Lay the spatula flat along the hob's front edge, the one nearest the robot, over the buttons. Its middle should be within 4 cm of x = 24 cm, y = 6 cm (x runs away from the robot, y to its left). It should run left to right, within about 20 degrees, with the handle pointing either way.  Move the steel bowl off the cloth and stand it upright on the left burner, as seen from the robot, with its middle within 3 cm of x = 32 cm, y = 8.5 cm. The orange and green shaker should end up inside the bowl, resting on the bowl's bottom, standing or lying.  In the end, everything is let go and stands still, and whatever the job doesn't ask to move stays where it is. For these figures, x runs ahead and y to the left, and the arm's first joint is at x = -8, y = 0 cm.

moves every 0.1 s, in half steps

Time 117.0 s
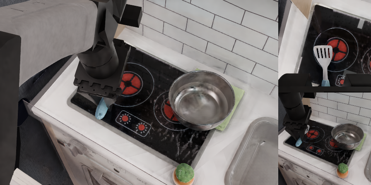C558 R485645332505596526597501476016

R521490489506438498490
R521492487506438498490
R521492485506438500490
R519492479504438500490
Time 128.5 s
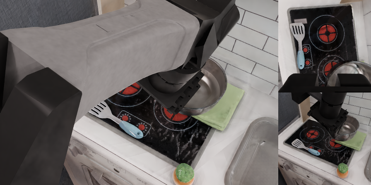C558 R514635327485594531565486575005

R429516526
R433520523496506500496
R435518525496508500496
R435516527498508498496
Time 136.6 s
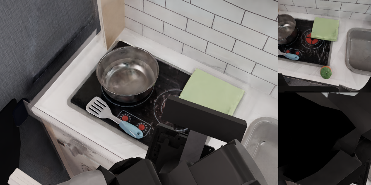C558 R517633293525573563592502461056

R528530547498530498500
R528552545496534502500
R523566523496530502500
R518566509496522500500
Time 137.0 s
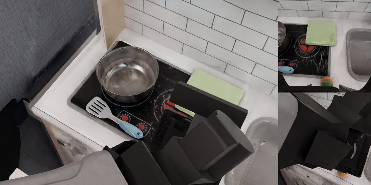C558 R520639299531574560587503451056

R514550501498514498500
R512536501498508496500
R510522503500504496500
R504516502
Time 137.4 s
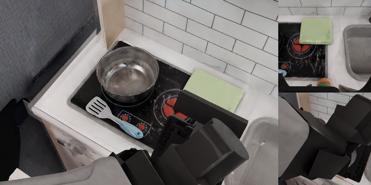C558 R521643299534573559585502448056

R500516500
R496516498
R494518496494502504481
R494518496494502504481
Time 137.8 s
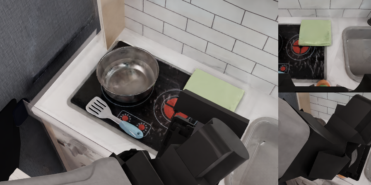C558 R522643300535572559585501448038

R492516496494502504492
R494512496496500502507
R494508498
hold
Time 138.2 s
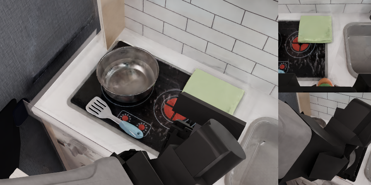C558 R521645299535574557585501447037

hold
hold
hold
R502498500500500500463
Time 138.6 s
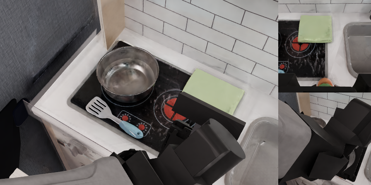C558 R521645299535574557585501447033

R502498500500500500463
R502498500500500500472
R502498500500500500473
R502498500500500500473
R502478500
R502458500
R502432500
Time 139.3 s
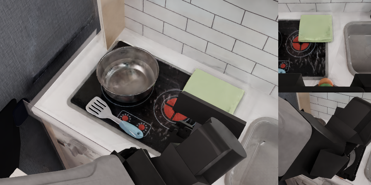C558 R521644299534575557585502447028

R504406502
R502424502
R496456498
R486492493496500506490
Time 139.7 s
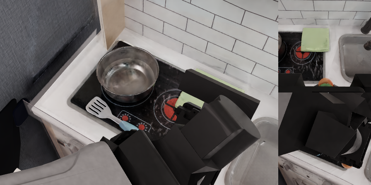C558 R523633300536573558585500447028

R484502491496500508490
R490498495
R494494496
R498492498
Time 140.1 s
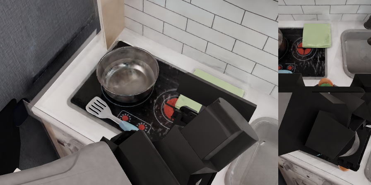C558 R521635299534575557585502447028

R502490500
R504488504
R504488506
R504490506
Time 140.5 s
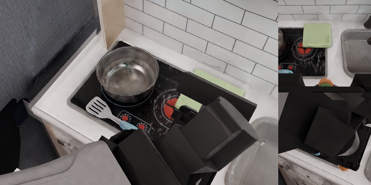C558 R521634299534575557585502447028

R502496502
hold
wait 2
R498472506
R496444508500498498490
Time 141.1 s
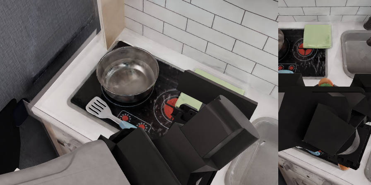C558 R521632300534574557585502447028

R484440533
R469454554500496500490
R455484558496498504490
R453510554492502508490
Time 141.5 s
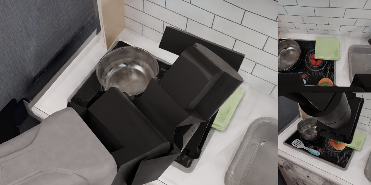C558 R516622310532571563588501453028

R459516554490506507490
R463518562490506505490
R480516545492508502490
R484512547494510500490
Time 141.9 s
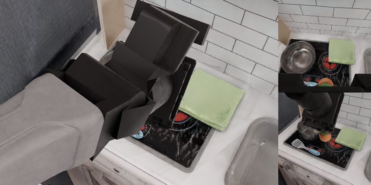C558 R508623320528574561590503456028

R485510555498510498490
R480506573498508498490
R485506559500506498490
R489506561500508496490
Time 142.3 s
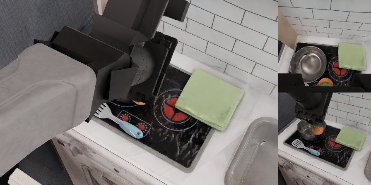C558 R502624330527575561590503457028

R485506563500508496490
R478508577500506496490
R483508563502504496490
R495532550502506496490
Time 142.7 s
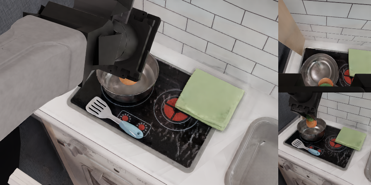C558 R497624340526575561591503458028

R502554544500508496490
R504568546498506496490
R502558536498504496490
R505552524500504496490
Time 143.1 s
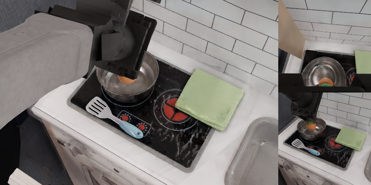C558 R496632345526576560590502457028

R511544517504506494490
R513552511502504496490
R508560504
R504558500494504498490
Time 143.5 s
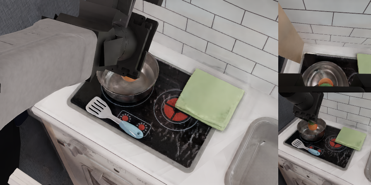C558 R497636348528574562590503456028

R504548498496504498490
R504542498
R504542496
R504546496494502498490
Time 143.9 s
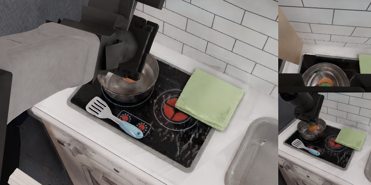C558 R498638349528573562590503456028

R502550494494502498490
R502546492494502498490
R501540488494502498490
R501534490494502498490
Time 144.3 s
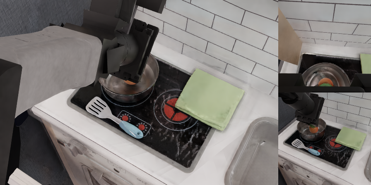C558 R498640350528573562590503456028

R501532490494502498490
R499532488494502498490
R499532488492502498490
R499530488492502498490
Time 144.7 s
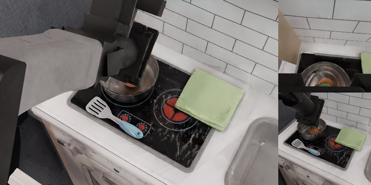C558 R498643349529574561589502455028

R500518492494502498517
R502506496498500498517
R500502496500500500517
hold
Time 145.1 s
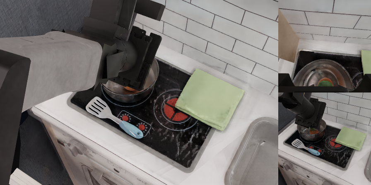C558 R498644348530574560589501455045

hold
R502496502
R502496502
R502496502
R500496504
R500496504
R498496502
R500496502
R498496502
R498496502
R498496502
R500496502
R502496502
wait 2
R500496502
hold
R496474496
R491450488
R487418475
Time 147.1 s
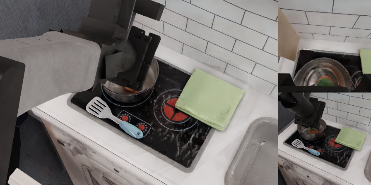C558 R497642347530574560589501455044

R482394463
R475398443498500500514
R468414420494500502514
R465444408488500505523
